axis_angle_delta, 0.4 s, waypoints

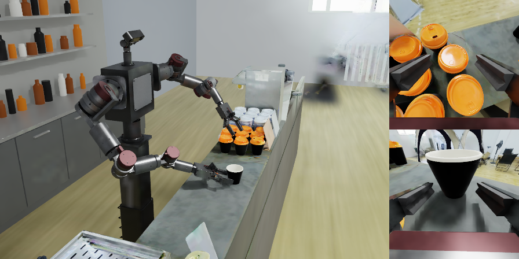R 556 -90 28, 80 50 -35, 53 -85 0, 81. L 501 292 128, 61 -20 -77, -31 -95 0, 82. Camera 939 -1679 884, -32 88 -34, 94 34 0

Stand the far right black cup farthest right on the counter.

right position: 1.5 1.2 -0.5; rotation: 0.50 -0.86 0.11 0.1; gripper: 7.7
left position: 0.0 0.0 0.0; gripper: 8.3
